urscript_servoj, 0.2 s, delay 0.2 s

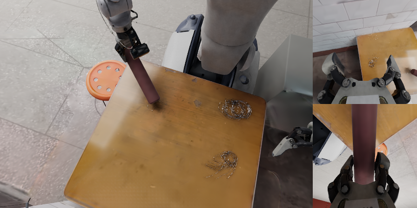R joints -57 12 20 -130 -25 -11 48, 234 -336 105, 13 17 -98, 77 -64 -1, 60. L joints 62 -61 -76 -112 58 15 -75, 561 238 359, 81 -13 -58, -16 -99 0, 126. Camera 698 -52 816, -37 -13 -92, -34 94 0
servoj([-0.9873, 0.2064, 0.3470, -2.2758, -0.4305, -0.1834, 0.8298]) # right
rq_move(133) # right
servoj([1.0820, -1.0692, -1.3324, -1.9488, 1.0067, 0.2565, -1.3119]) # left
rq_move(0) # left

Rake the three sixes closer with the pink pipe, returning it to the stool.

servoj([-0.9082, 0.0747, 0.4669, -2.2919, -0.3095, -0.0765, 1.0402]) # right
rq_move(216) # right
